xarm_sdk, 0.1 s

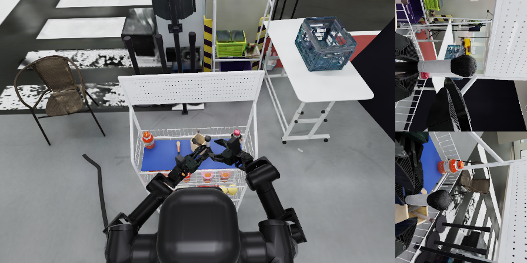R 524 -75 247, 66 65 -39, 70 -72 0, 55. L 543 -55 197, 70 -71 0, -71 -70 4, 13. Camera -97 -11 1277, 57 1 -82, -2 -100 -2
right.set_servo_cartesian([524.0, -75.5, 247.3, -179.4, -67.2, 43.8])
right.set_gripper_position(518)
left.set_servo_cartesian([543.2, -55.1, 196.5, 84.0, -87.9, 50.6])
left.set_gripper_position(122)

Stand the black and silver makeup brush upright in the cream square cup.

right.set_servo_cartesian([540.2, -56.5, 241.5, -179.6, -65.1, 44.4])
right.set_gripper_position(514)
left.set_servo_cartesian([544.0, -53.0, 196.6, 33.6, -89.4, 100.9])
left.set_gripper_position(0)
